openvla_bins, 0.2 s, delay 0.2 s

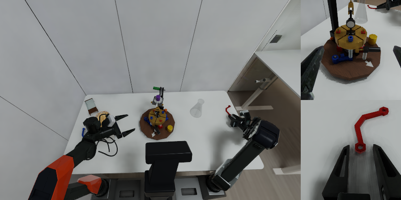R 586 114 929, -16 -48 86, 98 -16 9, 30. L -112 121 692, 87 -29 40, 48 68 -55, 91. Camera 831, -2 -62 -79

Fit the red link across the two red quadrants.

128 127 132 128 128 128 85 128 128 128 128 128 128 255
